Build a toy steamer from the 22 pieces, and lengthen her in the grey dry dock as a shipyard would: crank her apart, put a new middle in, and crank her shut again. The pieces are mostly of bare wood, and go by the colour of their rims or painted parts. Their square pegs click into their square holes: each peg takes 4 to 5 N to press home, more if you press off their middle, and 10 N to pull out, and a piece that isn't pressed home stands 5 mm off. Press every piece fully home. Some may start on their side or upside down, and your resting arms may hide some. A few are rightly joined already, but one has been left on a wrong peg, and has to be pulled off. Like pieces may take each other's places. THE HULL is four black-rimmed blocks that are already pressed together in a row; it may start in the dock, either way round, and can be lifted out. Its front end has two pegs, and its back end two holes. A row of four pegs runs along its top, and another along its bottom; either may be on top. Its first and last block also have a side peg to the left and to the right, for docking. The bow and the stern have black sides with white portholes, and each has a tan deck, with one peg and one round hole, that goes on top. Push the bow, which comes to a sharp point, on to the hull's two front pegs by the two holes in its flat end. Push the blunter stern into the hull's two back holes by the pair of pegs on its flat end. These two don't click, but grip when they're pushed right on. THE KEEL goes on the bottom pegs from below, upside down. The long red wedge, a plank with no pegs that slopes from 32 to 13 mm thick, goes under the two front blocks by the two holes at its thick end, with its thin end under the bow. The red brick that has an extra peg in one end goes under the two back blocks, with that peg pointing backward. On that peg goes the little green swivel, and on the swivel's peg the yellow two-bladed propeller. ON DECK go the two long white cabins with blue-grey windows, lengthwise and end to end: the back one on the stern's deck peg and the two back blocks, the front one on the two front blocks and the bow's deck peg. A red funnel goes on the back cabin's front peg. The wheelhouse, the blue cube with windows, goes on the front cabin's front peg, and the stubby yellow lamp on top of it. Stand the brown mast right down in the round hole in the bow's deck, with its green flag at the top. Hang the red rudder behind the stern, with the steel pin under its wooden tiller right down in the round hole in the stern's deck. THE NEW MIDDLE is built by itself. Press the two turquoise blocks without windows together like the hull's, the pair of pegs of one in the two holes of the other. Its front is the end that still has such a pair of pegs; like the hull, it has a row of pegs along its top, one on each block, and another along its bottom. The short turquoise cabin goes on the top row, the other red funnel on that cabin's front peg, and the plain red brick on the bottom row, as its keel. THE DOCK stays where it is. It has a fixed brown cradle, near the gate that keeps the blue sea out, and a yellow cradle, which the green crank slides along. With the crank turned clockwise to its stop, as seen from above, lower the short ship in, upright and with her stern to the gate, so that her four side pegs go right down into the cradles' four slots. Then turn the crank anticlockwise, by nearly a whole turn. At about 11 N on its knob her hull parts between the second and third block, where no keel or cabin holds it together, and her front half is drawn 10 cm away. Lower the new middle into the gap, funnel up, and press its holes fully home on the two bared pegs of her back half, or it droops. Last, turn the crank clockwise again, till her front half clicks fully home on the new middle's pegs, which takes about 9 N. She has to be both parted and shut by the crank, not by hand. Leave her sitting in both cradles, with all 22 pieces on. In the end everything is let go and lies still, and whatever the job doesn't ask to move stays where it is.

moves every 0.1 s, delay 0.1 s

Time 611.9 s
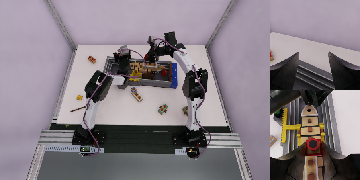C561 R507691413409537519519496598031 L464692435468482593594499533060

R497494492499496502490
R497495493499497502490
R497495493499497502490
R497495493499497502490
R498495493499497502490
R498495493499497502490
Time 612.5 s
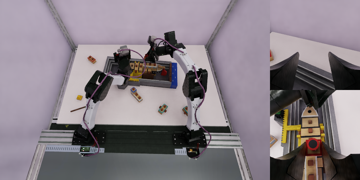C561 R507691413409537518518496598031 L464692435468482593594499533060

R498495493499497501490
R498496494
R498496494
R498495495
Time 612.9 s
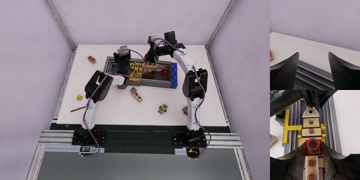C561 R506691412409537517517497598031 L464692435468482593594499533060

R498495496
R499495496
R499495496
R499495496
R499495496
R498495496
R499495496
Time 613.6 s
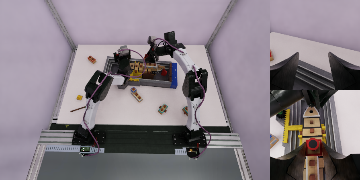C561 R506691412408537517517497598031 L464692435468482593594499533060

R499495497
R499495497
R499495498
R499496498
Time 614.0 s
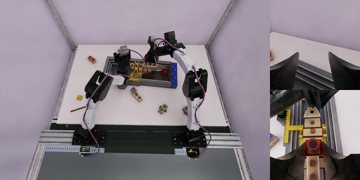C561 R506691411408537516517497599031 L464692435468482593594499533060

R499496498
R499496498
R499496498
R499497498
R499496498
R499497498
R499497498
R499497498
R499496498
R499503497
R499509497501499500490
R499514495502499500490
R498518494
R498511495
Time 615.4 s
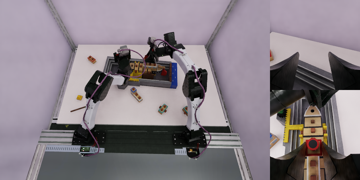C561 R506696410408537515516499599031 L464692435468482593594499533060

R499498498505499502490
R499490500506499502490
R500491499505500501490
R501490498504500501490
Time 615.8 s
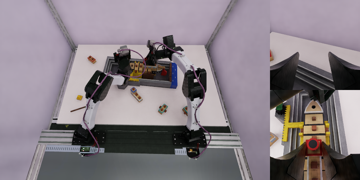C561 R506698410408537515515498599031 L464692435468482593594499533060

R501490497503500501490
R501491496
R501491496
R501491496
R501490496
R501490496
R501490496
R501490496
R501490496503500501490
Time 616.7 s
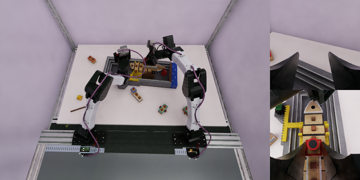C561 R506698411408537515515498599031 L464692435468482593594499533060

R501490497
R501490498
R500491499
R500492499
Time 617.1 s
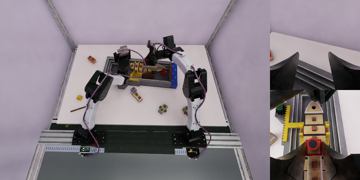C561 R506697410408536516515497599031 L464692435468482593594499533060

R500493499
R501493499
R501492499
R501492499
R500492499
R500492499
R501492499
R501493499
R500493499
R501492499
R500492499
R500493499
R501493499
R501493499
R500492499
R501493499
R500492499
R501493499
R500493499
R500492499
R501492499
R501493499
R501493499
R501492499
R500492499
R500492499
R501493499
R501493499
R501492499
R501492499
R500493498
R501492499
R501493499
R501492499
R501492499
R500492498
R501492499
R501492499
R500492499
R501492499
R501493499
R501492499
R500492499
R501492499
R501492499
R501492499
R501492499
R501492499
R500493499
R500494499
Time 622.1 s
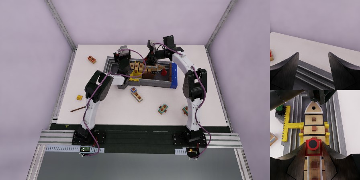C561 R506696410408536516515496599031 L464692435468482593594499533060

R500497499
hold
R500502500
R500502500
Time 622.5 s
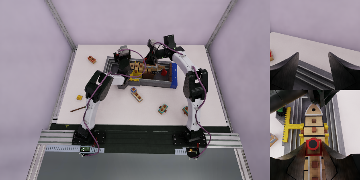C561 R506695410408535516515495599031 L464692435468482593594499533060

R500502500
R500502500
R500502500
R500502500
R500502500
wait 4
R500508500498500500490
R500515501496500499490
R500522502495500499490
R500527503494500498490
R500529503493500498490
R500530503493500498490
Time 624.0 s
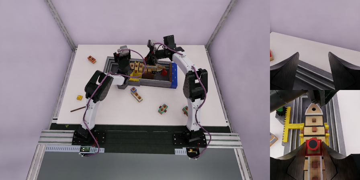C561 R506696410408536516515496599031 L464692435468482593594499533060

R500528502494500498490
R500525502494500499490
R500523502494500499490
R500523502494500499490
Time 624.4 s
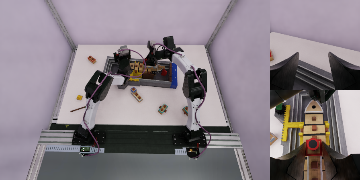C561 R506698410408536515515497599031 L464692435468482593594499533060

R500525502494500499490
R500526502494500498490
R500526502494500498490
R500526502494500498490
R500525502494500498490
R500526502494500498490
R499524501494500498490
R500518501495500498490
R500518501496500498490
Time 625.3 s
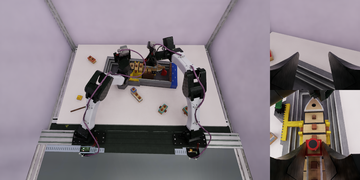C561 R506700410408536514515498599031 L464692435468482593594499533060

R500518501496500498490
R500518501495500498490
R500518501495500498490
R500518501495500498490
R500518501495501498490
R499518501495501498490
R500518501496501498490
R500517501496501497490
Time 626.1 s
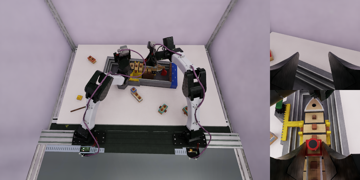C561 R506700410407535514514499599031 L464692435468482593594499533060

R500517501496501497490
R505532497492503493490
R510547492488506489490
R515567487482508485490
R520585482476510481490
R522590479474510479490
R524596477471511478490
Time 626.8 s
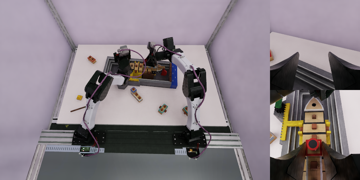C561 R506701410407535514514497599031 L464692435468482593594499533060

R523596477471510478490
R524595477471510478490
R523595477471510478490
R523595477471510478490
R515565486480508485490
R507536494489505492490
R502512497496502496490
R497490500503500501490
R499495500501501500490
R500498499500501499490
R500499499
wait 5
R500500499500500500490
R500500499500500500514
R500500499500500500506
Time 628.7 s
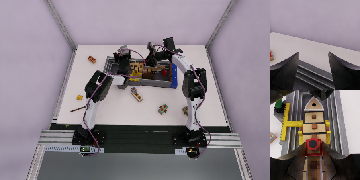C561 R506701410407535514514497599031 L464692435468482593594499533060

R502499499500500500523
R504498500500500500514
R513494499501500500512
R519492499
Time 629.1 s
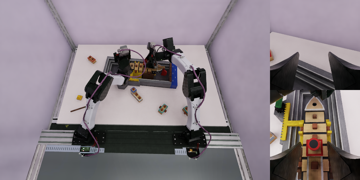C561 R506701410407535514514498599053 L464692435468482593594499533060

R519491498
R521487498
R520484497
R517481496
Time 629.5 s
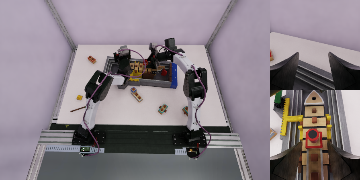C561 R510703410408537514515500599053 L464692435468482593594499533060

R515479496503498502500
R514477496503498503500
R511476497504498503500
R511474499504499503500
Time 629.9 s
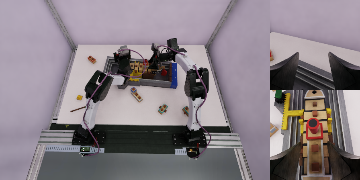C561 R514704408409539513515501599053 L464692435468482593594499533060

R511472499505499503500
R510472500505498504500
R508472500505498504500
R506473501505498504500
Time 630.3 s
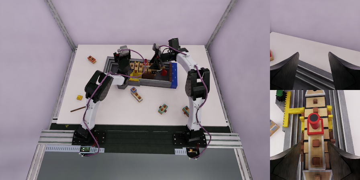C561 R516703408409539513515502599053 L464692435468482593594499533060

R504474501505498504500
R503475502506499504500
R503475502506499504500
R503475503506499504500
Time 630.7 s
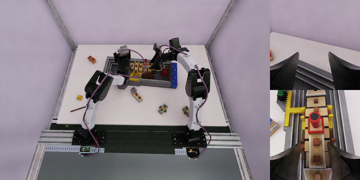C561 R516703408409539513515502599053 L464692435468482593594499533060

R503475503506499504500
R503476503506499503500
R503476503506499503500
R503476503506499503500
R503476503505499504500
R503477503505499504500
R503477502505499503500
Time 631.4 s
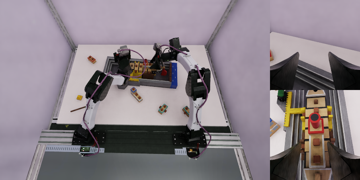C561 R516702408408538513515502599053 L464692435468482593594499533060

R502480502505499503500
R502480502505499503500
R502481502504499503500
R502482502504499503500
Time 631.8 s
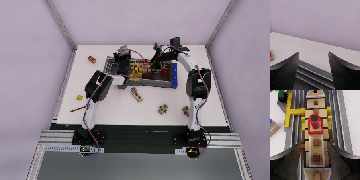C561 R516701408408538513515501599053 L464692435468482593594499533060

R502482502504499503500
R502482502504499502500
R502482502504499502500
R502482502504499502500
R502484502504499502500
R502485502503499502500
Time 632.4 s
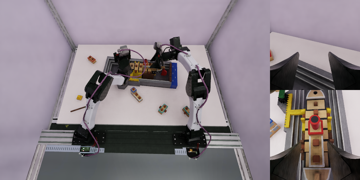C561 R516700408408537513514500599053 L464692435468482593594499533060

R502486502503499502500
R502488501503500502500
R502490500
R502491500
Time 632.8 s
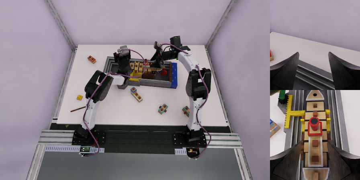C561 R516699408408537513514499599053 L464692435468482593594499533060

R502492500
R502495501
R502496501
R502497501
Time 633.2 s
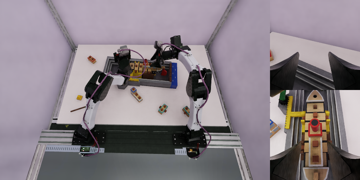C561 R516697408408537514514498599053 L464692435468482593594499533060

R502497501
R502497501
R502497501
R502497501
R502497500
R501498499
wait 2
